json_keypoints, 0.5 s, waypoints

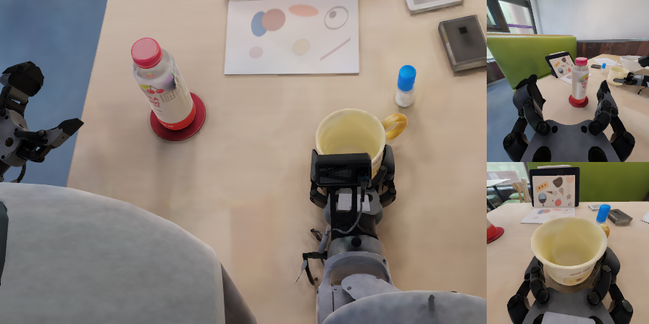R 379 -211 40, 99 4 -12, 4 -100 0, 98. L 405 185 176, 67 -72 21, -73 -68 0, 103. Camera -5 -200 867, 40 16 -90, 6 -99 -14
{"right": {"points": [260.3, -215.2, 55.2, 377.0, -151.7, 40.5, 381.6, -269.5, 40.4]}, "left": {"points": [324.8, 270.5, 151.4, 359.8, 142.6, 176.0, 449.9, 226.6, 176.4]}}

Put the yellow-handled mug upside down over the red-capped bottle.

{"right": {"points": [262.2, -216.4, 66.1, 379.3, -165.3, 51.7, 383.1, -257.7, 51.5]}, "left": {"points": [324.9, 270.5, 151.2, 359.8, 142.6, 176.0, 449.8, 226.4, 176.4]}}
